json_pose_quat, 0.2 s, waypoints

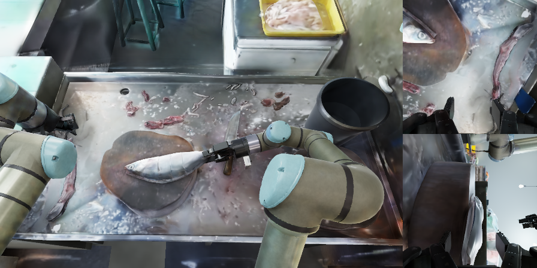R 540 -20 113, -31 94 -10, -3 10 99, 63. L 489 421 336, 19 8 -98, -42 91 0, 54. Camera 165 -36 1015, 47 4 -88, 8 -100 0
{"right": {"position": [0.540, -0.020, 0.113], "rotation": [0.106, 0.117, -0.734, -0.661], "gripper": 0.063}, "left": {"position": [0.489, 0.421, 0.336], "rotation": [0.102, -0.217, 0.971, 0.021], "gripper": 0.054}}

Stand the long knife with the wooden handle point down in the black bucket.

{"right": {"position": [0.535, -0.005, 0.114], "rotation": [0.104, 0.118, -0.734, -0.660], "gripper": 0.064}}
